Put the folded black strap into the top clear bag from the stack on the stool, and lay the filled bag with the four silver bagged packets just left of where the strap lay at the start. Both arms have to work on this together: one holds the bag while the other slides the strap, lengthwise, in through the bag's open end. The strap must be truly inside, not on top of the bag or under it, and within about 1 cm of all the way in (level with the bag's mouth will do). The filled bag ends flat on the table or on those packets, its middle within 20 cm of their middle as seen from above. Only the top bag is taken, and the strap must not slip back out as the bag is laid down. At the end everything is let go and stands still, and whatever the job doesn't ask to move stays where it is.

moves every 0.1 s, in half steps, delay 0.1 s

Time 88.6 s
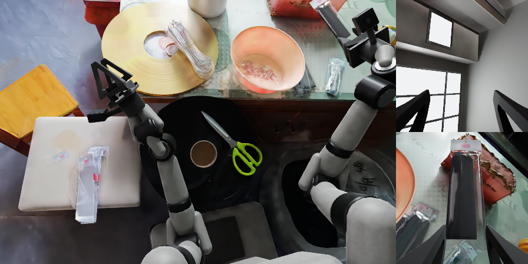C567 R625636383486548587579452539042e607670278 L459630342439447559497427432068e519688238

R527536515484528523490
R525538516486528525490
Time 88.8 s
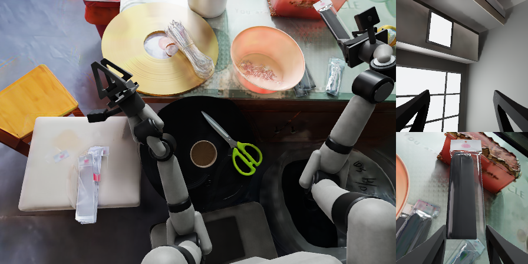C567 R628640384490552585586461534042e607668280 L459630342439447559497427432068e519688238

R519544517488528524490
R516552518489530522490
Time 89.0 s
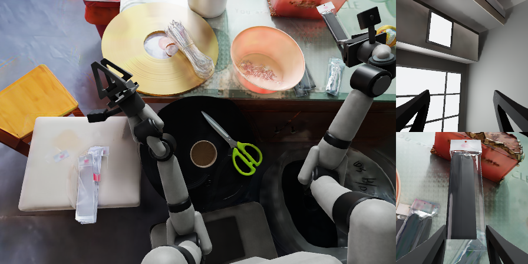C567 R631644386493556583592471527042e604666282 L459630342439447559497427432068e519688238

R514560518489530522490
R512562517488532524490e463480518
